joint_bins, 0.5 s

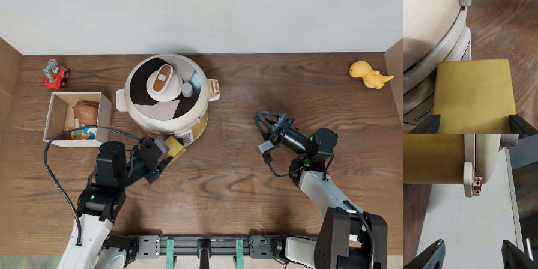R joints -9 95 36 54 -62 -93, 394 -166 214, 61 79 -4, 4 2 100, 46. L joints -10 63 42 -22 32 26, 291 116 191, 53 -61 -59, -75 -66 1, 46. Camera 156 0 858, 27 1 -96, 0 -100 -1

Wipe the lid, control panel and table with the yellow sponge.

128 128 128 128 128 128 129 129 152 96 181 131 129 100
